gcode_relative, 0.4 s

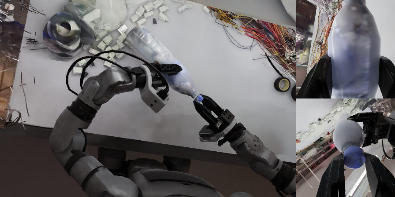R 234 -48 137, 54 79 -29, -57 60 56, 25. L 289 25 110, 23 -90 -36, -60 16 -78, 48. Camera 270 259 869, -7 -23 -97, 19 -96 21

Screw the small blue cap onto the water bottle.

T1 G91 G1 X5.6 Y7.0 Z-3.0 A0.0 B0.0 C0.0 S0.0
T2 G91 G1 X-0.2 Y0.2 Z0.5 A-0.2 B0.0 C-0.1 S5.1
